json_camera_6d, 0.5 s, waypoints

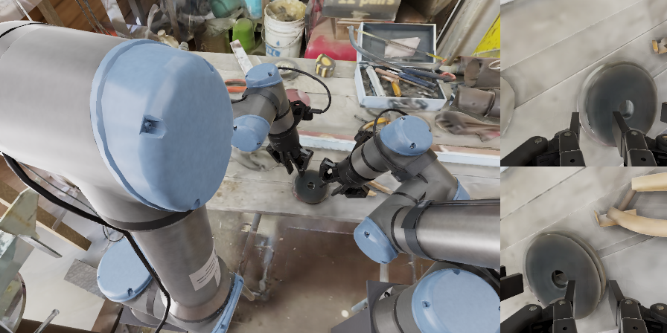R 214 57 811, -23 37 90, 81 59 -4, 33. L 129 13 845, 34 66 67, 76 22 -61, 32. Camera 764, -6 -55 -83
{"right": {"position": [0.214, 0.057, 0.811], "rotation": [0.544, -0.720, 0.431, 0.808, 0.588, -0.037], "gripper": 0.033}, "left": {"position": [0.129, 0.013, 0.845], "rotation": [0.549, -0.715, 0.433, 0.765, 0.220, -0.606], "gripper": 0.032}}

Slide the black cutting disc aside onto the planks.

{"right": {"position": [0.214, 0.060, 0.810], "rotation": [0.536, -0.725, 0.433, 0.820, 0.570, -0.060], "gripper": 0.021}, "left": {"position": [0.127, 0.019, 0.846], "rotation": [0.539, -0.721, 0.436, 0.781, 0.233, -0.579], "gripper": 0.021}}
